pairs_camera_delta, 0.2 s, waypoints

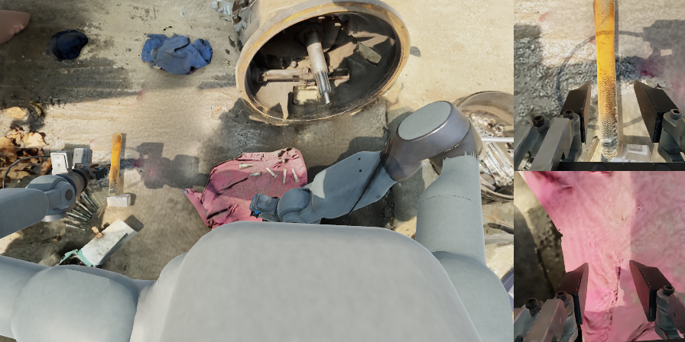R 29 140 1120, -23 16 96, 28 -93 22, 37. L -491 -18 1099, 0 -25 97, 100 -2 0, 37. Camera 1187, 0 -22 -97

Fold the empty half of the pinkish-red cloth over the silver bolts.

R: position x=-2 y=+22 z=-5 rotation rx=-0.1 ry=-1.1 rz=-4.9 grip=+1 | L: position x=+0 y=+0 z=+0 grip=+1
